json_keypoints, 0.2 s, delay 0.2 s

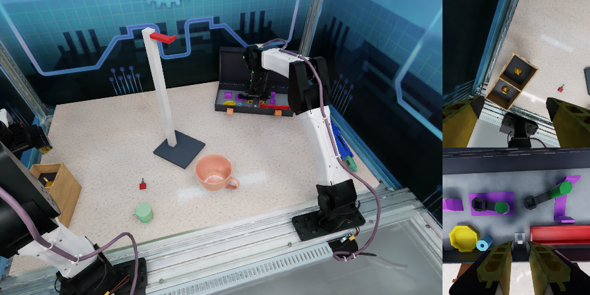R 536 -281 43, 24 -10 -97, -38 -93 0, 23. L 261 435 228, 23 10 -97, 37 -93 0, 93. Camera -225 73 694, 64 -17 -75, -26 -96 0
{"right": {"points": [506.9, -269.5, 159.2, 544.1, -261.3, 43.5, 528.1, -300.7, 43.4]}, "left": {"points": [232.9, 423.0, 344.2, 282.0, 382.5, 227.8, 239.8, 487.3, 228.3]}}

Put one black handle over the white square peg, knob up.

{"right": {"points": [505.7, -270.3, 145.0, 542.7, -261.7, 29.1, 526.6, -301.6, 29.0]}, "left": {"points": [233.0, 422.9, 344.2, 282.1, 382.3, 227.9, 240.0, 487.2, 228.4]}}
